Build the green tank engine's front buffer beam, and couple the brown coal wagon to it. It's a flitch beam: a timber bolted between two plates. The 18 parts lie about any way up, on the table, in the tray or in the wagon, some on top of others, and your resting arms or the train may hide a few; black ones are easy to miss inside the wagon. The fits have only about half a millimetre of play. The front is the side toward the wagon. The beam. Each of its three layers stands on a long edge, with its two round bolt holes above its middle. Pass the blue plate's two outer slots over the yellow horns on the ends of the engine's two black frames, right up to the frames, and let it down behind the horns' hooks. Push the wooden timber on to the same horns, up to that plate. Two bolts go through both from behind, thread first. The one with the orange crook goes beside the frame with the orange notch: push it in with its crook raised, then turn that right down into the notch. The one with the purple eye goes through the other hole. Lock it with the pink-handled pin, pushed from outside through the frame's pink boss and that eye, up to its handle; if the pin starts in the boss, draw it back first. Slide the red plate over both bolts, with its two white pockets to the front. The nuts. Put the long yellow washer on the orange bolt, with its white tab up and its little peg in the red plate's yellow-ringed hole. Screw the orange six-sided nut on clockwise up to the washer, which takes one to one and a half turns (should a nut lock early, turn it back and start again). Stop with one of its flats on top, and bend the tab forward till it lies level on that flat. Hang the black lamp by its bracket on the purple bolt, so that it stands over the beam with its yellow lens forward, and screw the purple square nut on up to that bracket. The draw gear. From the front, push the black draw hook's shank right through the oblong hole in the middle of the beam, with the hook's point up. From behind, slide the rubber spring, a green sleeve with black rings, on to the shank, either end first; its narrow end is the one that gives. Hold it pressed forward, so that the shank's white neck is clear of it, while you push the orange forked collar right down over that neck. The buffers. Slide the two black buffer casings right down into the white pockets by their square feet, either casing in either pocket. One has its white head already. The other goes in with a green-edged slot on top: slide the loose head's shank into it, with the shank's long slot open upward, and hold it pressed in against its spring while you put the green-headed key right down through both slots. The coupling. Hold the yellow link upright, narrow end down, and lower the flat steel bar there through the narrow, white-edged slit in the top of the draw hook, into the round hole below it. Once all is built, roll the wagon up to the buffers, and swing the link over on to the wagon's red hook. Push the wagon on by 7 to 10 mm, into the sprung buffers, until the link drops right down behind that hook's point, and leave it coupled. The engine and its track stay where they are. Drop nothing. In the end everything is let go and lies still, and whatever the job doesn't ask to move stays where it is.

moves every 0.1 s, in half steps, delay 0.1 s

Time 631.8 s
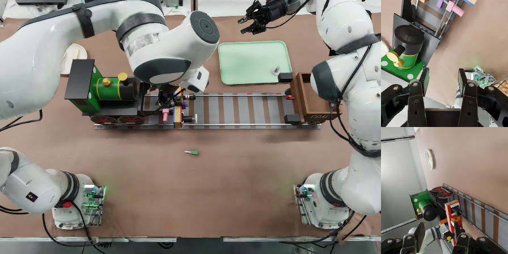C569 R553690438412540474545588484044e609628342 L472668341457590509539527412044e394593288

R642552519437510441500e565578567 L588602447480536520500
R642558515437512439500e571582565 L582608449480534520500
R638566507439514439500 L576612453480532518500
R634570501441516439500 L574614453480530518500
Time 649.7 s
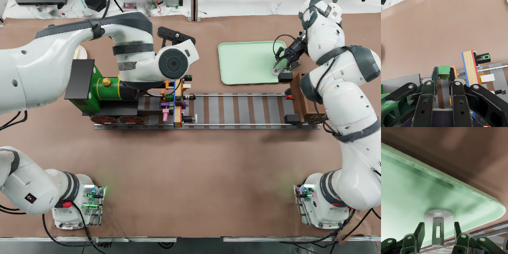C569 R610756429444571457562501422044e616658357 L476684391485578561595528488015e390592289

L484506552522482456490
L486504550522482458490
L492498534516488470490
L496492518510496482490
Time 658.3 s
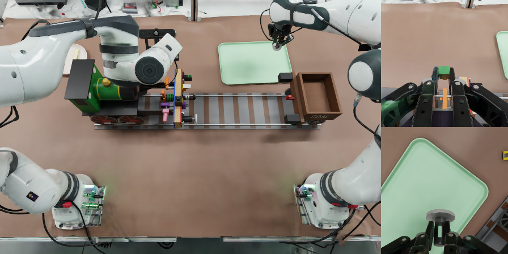C569 R599722440506600494565491424017e622614335 L472686401497571570600502503015e387592290

R520500518
R518500518
R520498518
R518500514
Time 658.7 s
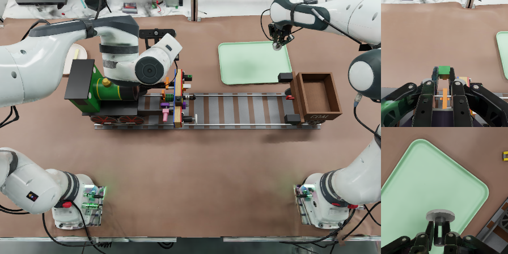C569 R600722441506600494564492424017e622614335 L472686401497571570600502503015e387592290

R514500512
R512500512
R510500510
R512500512
R512500512
R512500512
R512500512
R512500512
R512500510
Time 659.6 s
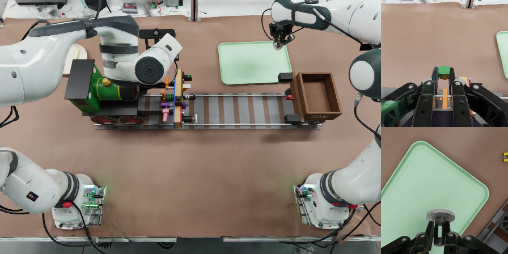C569 R600722441505600495564492424017e623614335 L472686401497571570600502503015e387592290

R508500508
R504500504
hold
hold
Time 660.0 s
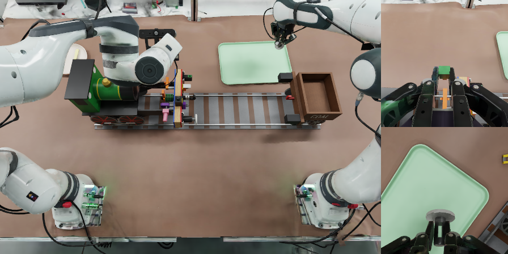C569 R602722442505600495563493423017e623614335 L472686401497571570600502503015e387592290

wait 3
R502488500508500486490
R504476498516500472490
R500466492524502462490
R494462482526504458490
R496464476528504458490
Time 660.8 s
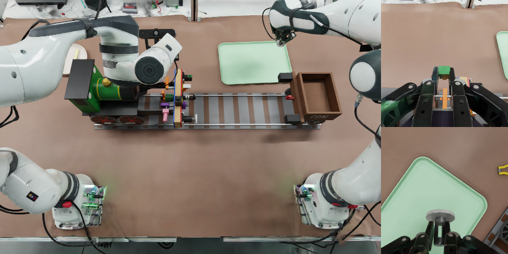C569 R603720444518598504563491423017e621612333 L472686401497571570600502503015e387592290

R504468474528504458490
R510480476528502458490
R514488478528502458490
R514502480528502458490
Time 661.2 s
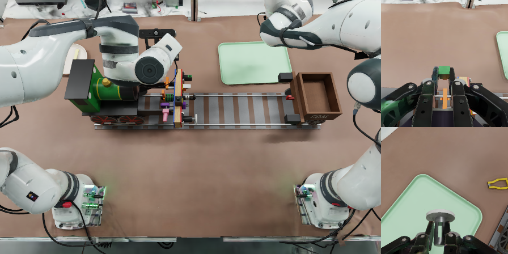C569 R602716442540590518560488421017e616609327 L472686401497571570600502503015e387592290

R514510482528504460490
R512524484530504460490
R512536488530502458490
R514558492530502456490
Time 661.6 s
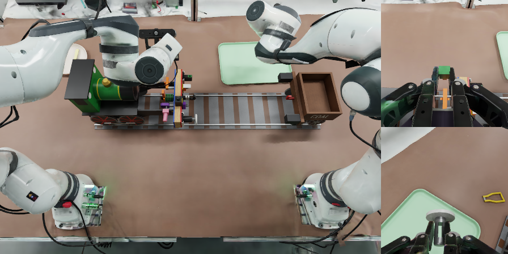C569 R603717439557576530558488420017e610609324 L472686401497571570600502503015e387592290

R514574494530504454490
R514588500530504454490
R512594504530504454490
R510594510528504458490
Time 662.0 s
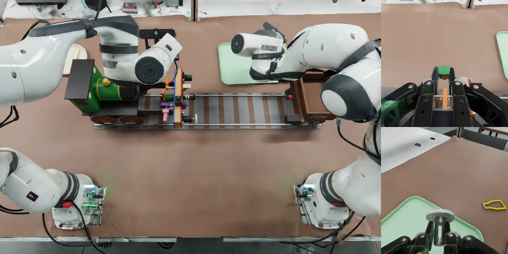C569 R605729436571559540556488418017e601616326 L472686401497571570600502503015e387592290

R506590518528502462490
R502578526522502470490
R500570530518502476490
R498558532514502484490
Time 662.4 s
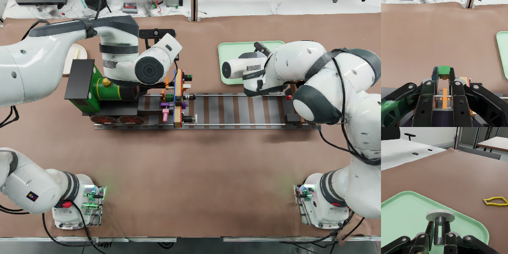C569 R606744434578545544554487417017e591628330 L472686401497571570600502503015e387592290

R498550532512500488490
R498526528512500490490
R498506524510500492490
R498490524510500494490
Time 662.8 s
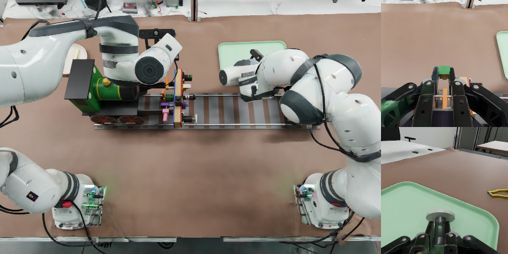C569 R606756435580540545553487416017e586638333 L472686401497571570600502503015e387592290

R500482522508500494490
R500482520508500494490
R500484518508500494490
R500484516508500494490
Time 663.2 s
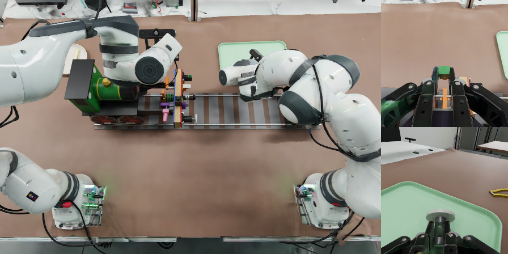C569 R606756436580540545553488416017e586639333 L472686401497571570600502503015e387592290

R500484516508500494490
R500484516508500494490
R500484516508500494490
R500484516508500494490
R500488512506500494490
R500494508504500494490
hold
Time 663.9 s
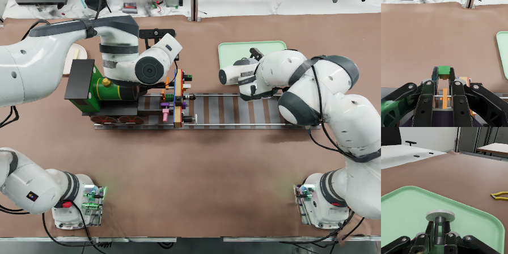C569 R606754437580538546553489416017e586639333 L472686401497571570600502503015e387592290

hold
hold
hold
hold
